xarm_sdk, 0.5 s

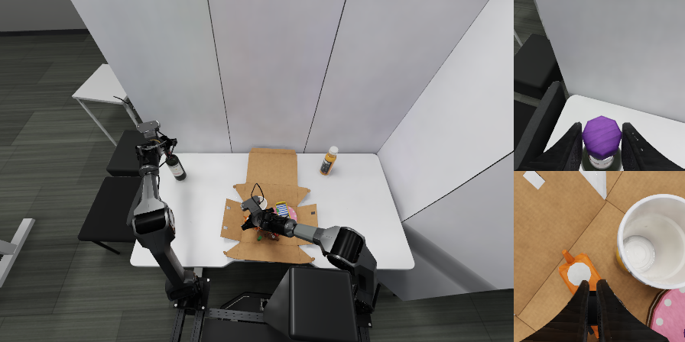R 282 84 101, 41 27 -87, 56 -83 1, 4. L 531 476 290, 72 23 -65, 30 -95 0, 27. Camera -83 47 1022, 55 3 -84, 3 -100 -1
right.set_servo_cartesian([281.8, 83.8, 100.9, 179.5, -29.6, 34.4])
right.set_gripper_position(37)
left.set_servo_cartesian([530.8, 475.5, 290.3, -179.6, -49.4, 17.1])
left.set_gripper_position(233)

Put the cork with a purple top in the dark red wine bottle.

right.set_servo_cartesian([281.9, 86.0, 103.2, 179.8, -30.2, 34.6])
right.set_gripper_position(0)
left.set_servo_cartesian([534.5, 476.0, 267.6, -179.8, -49.7, 17.3])
left.set_gripper_position(190)
